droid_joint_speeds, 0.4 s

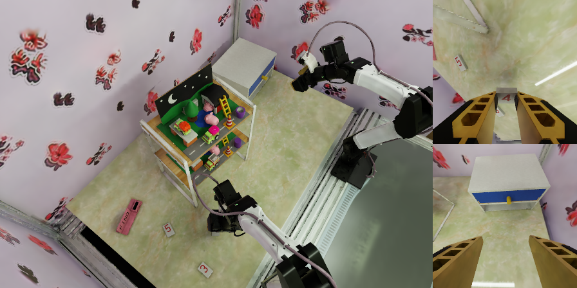R joints -24 68 55 -31 -18 -17, 333 -396 201, 74 1 -67, 1 -100 0, 69. L joints -24 82 47 -43 -18 27, 268 245 65, 31 20 -93, -69 -63 -36, 27. Camera 119 448 1024, 31 -42 -86, -81 -59 0

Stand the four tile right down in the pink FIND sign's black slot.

[0.00, 0.00, 0.00, 0.00, 0.00, 0.00, 0.25, 0.45, -0.24, -0.33, 0.84, 0.12, -1.00, 0.83]
